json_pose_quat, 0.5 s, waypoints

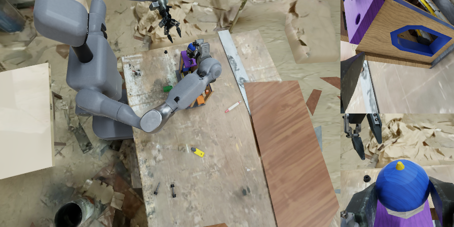R 564 97 327, -10 84 -54, 98 16 7, 51. L 486 241 234, 38 -78 -50, -59 22 -78, 87. Camera 379 -507 1088, 3 26 -96, 100 -8 1
{"right": {"position": [0.564, 0.097, 0.327], "rotation": [0.344, -0.555, -0.680, -0.334], "gripper": 0.051}, "left": {"position": [0.486, 0.241, 0.234], "rotation": [0.003, -0.377, 0.780, -0.500], "gripper": 0.087}}

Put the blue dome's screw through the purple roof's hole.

{"right": {"position": [0.559, 0.121, 0.318], "rotation": [0.374, -0.557, -0.665, -0.327], "gripper": 0.010}}
